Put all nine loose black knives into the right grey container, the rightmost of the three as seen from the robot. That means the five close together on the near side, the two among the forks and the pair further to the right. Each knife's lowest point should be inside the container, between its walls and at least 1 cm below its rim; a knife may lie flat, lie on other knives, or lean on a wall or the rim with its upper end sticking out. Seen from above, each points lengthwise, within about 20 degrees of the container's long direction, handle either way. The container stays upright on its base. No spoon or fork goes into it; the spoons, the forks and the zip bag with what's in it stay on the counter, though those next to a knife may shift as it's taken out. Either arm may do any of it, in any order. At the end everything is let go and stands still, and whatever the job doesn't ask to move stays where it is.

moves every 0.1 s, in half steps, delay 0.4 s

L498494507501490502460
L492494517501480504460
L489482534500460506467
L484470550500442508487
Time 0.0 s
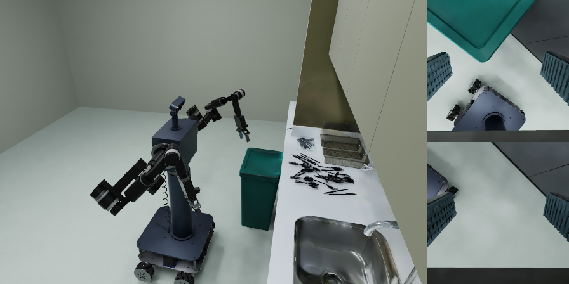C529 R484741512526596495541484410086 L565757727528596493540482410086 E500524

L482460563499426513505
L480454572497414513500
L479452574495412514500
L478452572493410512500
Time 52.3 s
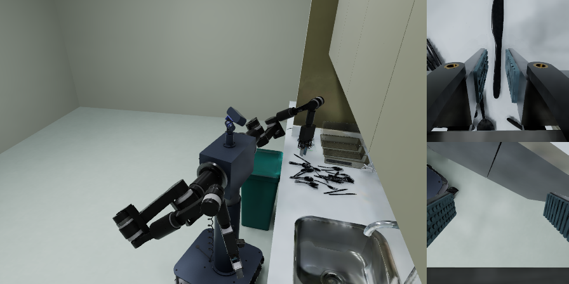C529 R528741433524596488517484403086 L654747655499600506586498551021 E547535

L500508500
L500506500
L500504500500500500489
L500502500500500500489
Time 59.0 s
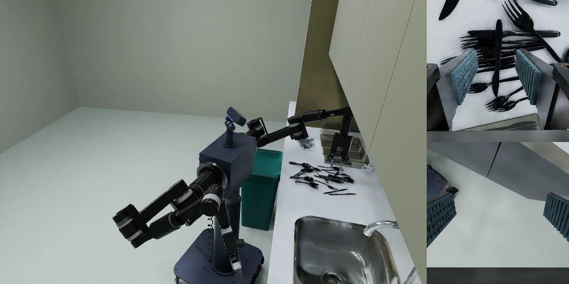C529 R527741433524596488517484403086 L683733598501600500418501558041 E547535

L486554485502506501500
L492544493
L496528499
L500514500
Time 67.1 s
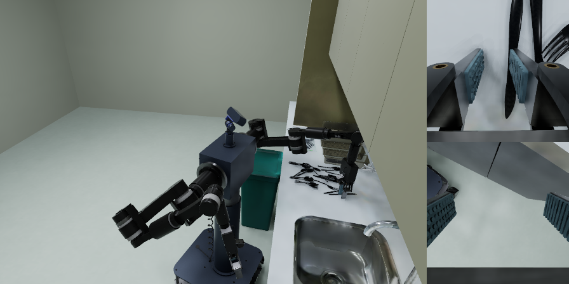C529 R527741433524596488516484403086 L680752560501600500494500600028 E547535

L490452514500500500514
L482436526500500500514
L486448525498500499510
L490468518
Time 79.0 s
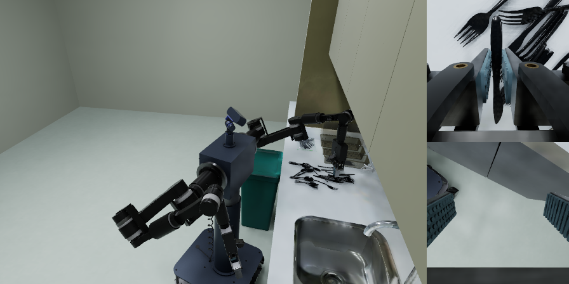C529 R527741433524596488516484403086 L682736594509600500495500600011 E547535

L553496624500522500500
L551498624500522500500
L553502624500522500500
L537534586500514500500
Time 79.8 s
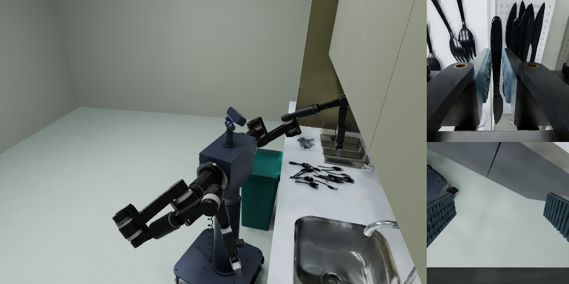C529 R527741433524596488516484403086 L704738645509600498529499596011 E547535

L500510500500502500511
L500504500500500500509
hold
hold
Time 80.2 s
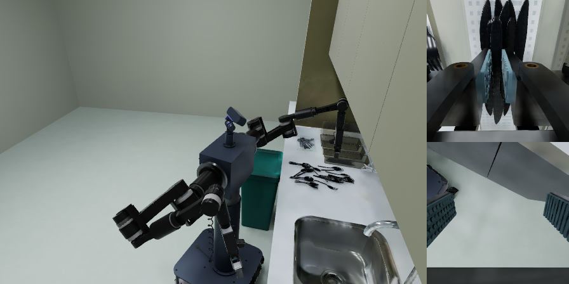C529 R528741433524596488517484403086 L704747648509600497531500595013 E547535

hold
L498486499
L498472501
L475444505504502507500
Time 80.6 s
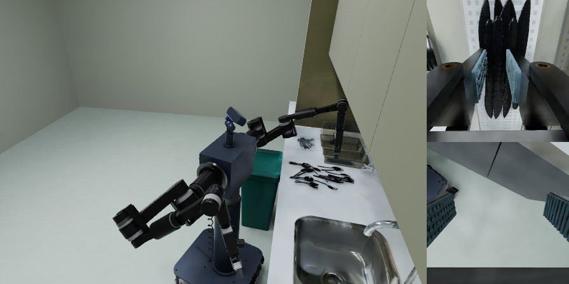C529 R528741433524596488517484403086 L704747648509600497531500595020 E547535

L455424509505502512500
L436444462503508509521
L422470418502516507521
L421492397503520505515
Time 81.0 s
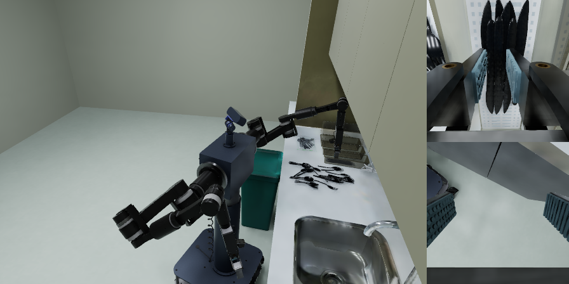C529 R528741433524596488517484403086 L702741649506600498532500595020 E547535

L427504390502520501500
L428508386500522500500
L428508384500522500500
L437506397500520500500
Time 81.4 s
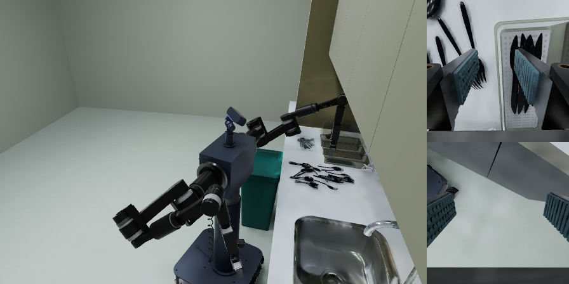C529 R528741433524596488517484403086 L687733635501600500540500592041 E547535

L446506410500518500500
L464504441500510500500
L476504463500506500500
L488502484
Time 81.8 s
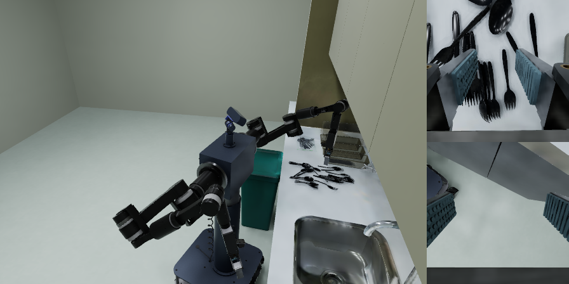C529 R528741433524596488517484403086 L673735612501600500553499585041 E547535

L497500495
hold
hold
hold
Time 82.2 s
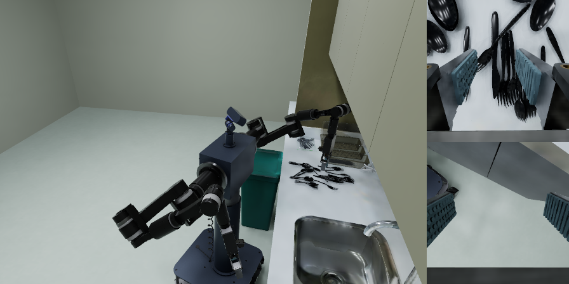C529 R527741433524596488517484403086 L667735602501600500558500582041 E547535

hold
L484520512503500505480
L468538522504500507480
L460554530503498509487
L455564532503498511505
L470554524502498507500
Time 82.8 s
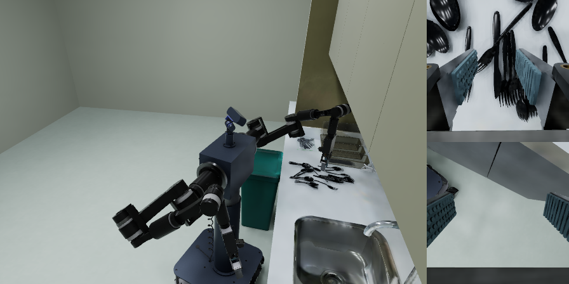C529 R527741433524596488516484403086 L666737603500600500558500581034 E547535

L485540514501498502500
L494524505
L501514498
L506506495
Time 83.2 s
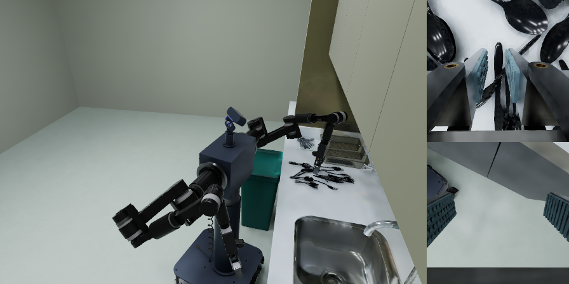C529 R527741433524596488516484403086 L658749608493600503557502582019 E547535

L508504494
L507504496
L502504499
L500502500500502500490
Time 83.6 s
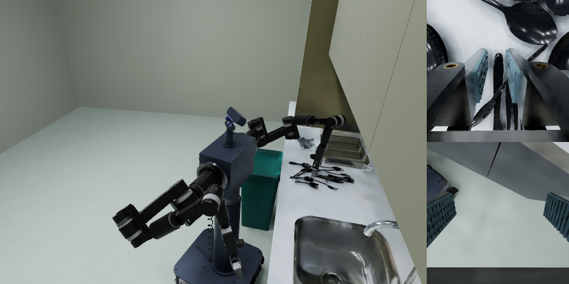C529 R527741433524596488516484403086 L657752609493600503557502582019 E547535

L502500501500502500490
L502500501500500500493
L500500500
L500496500
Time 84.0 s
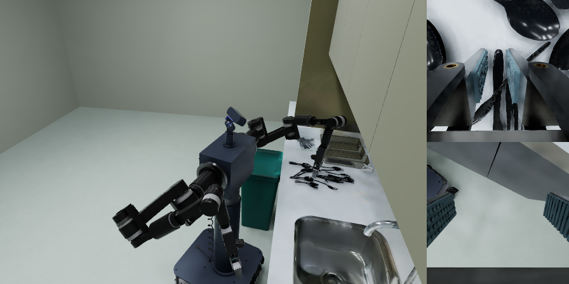C529 R527741433524596488516484403086 L658753609493600503557501582017 E547535

hold
hold
hold
L498486499505500510500
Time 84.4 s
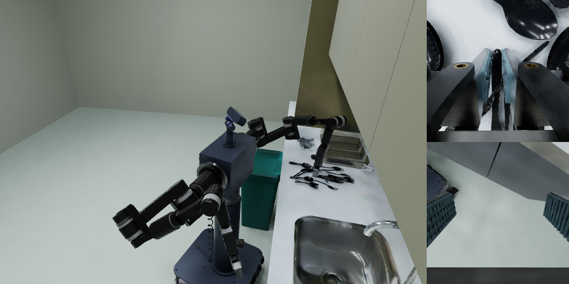C529 R527741433524596488517484403086 L659752609493600503557502582011 E547535

L498474501511500518500
L493456502520500529500
L493442502526500537500
L477448508524500532500
L463460518520500525500
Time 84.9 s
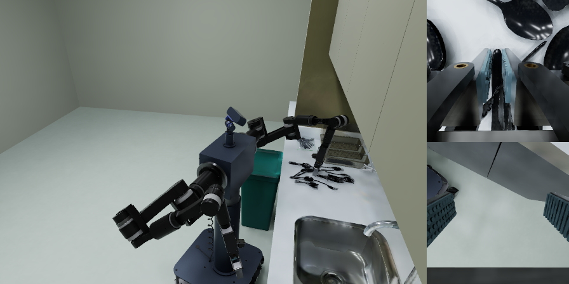C529 R528741433524596488517484403086 L658749609487599507556502583011 E547535

L451478531510502516500
L442492539504500507500
L439494544
L436496546
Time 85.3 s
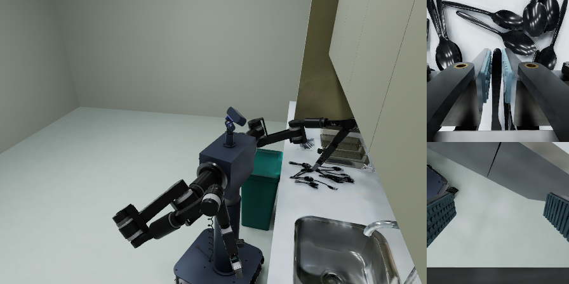C529 R527741433524596488516484403086 L654739611464590523556501583011 E547535

L438492546
L441488545
L457482531495500494500
L473478519493500489500
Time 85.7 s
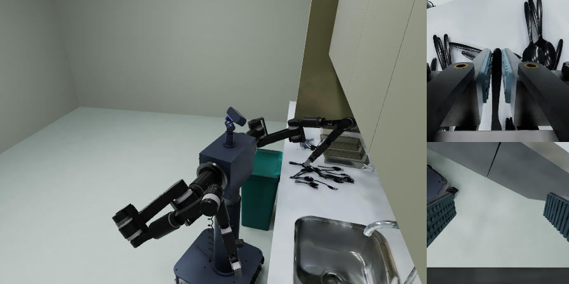C529 R527741433524596488516484403086 L641738620461588525556501583011 E547535

L489486509495500494500
L497496503
hold
hold
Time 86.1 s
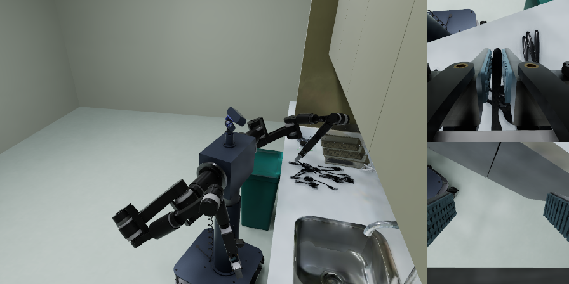C529 R527741433524596488516484403086 L631734627464590523556501583011 E547535

hold
L513500504499500498500
L525500507499498498500
L551502517498494493500
L576502527495490490500
L598502535491486487500
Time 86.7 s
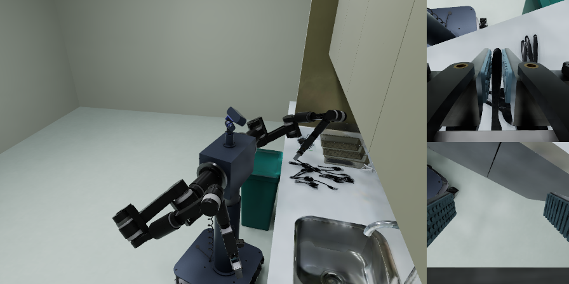C529 R527741433524596488517484403086 L632734627465591522557501582011 E547535

L613502542492486485500
L618502544492484483500
L618504544493484483500
L617504543494484484500
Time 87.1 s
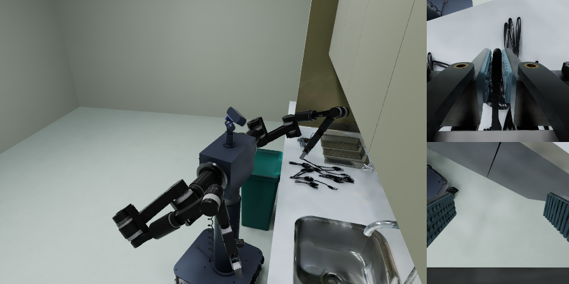C529 R527741433524596488516484403086 L647734633470594517552501586011 E547535

L617502543494484484500
L617506541494486484500
L615512541495486482500
L581538528498488487500
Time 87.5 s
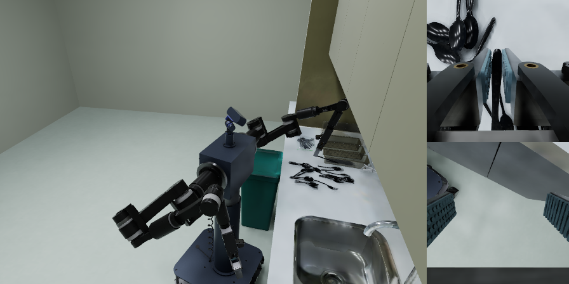C529 R527741433524596488517484403086 L673735642480598508542501591011 E547535

L545564518498492493500
L519554508
L505538504
L500518500500502500512
